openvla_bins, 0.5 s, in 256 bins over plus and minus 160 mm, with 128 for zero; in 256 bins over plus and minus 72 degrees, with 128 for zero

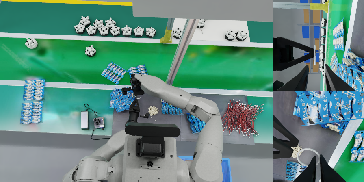R 10 16 1356, 2 42 91, -26 -87 42, 7. L -2 69 1347, 16 -90 41, 1 42 91, 28. Camera 1424, 0 -35 -94

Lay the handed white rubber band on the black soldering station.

128 128 128 128 128 128 6 128 119 130 128 128 128 77
